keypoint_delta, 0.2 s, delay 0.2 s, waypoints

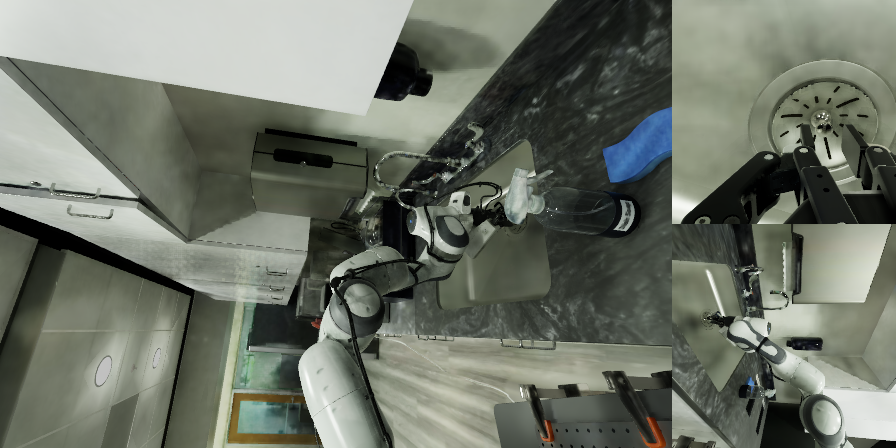R -680 687 640, -1 99 15, -100 0 -9, 29. Camera 555, -77 14 62, 18 98 0

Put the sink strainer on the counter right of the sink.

R499514507497500499506501500
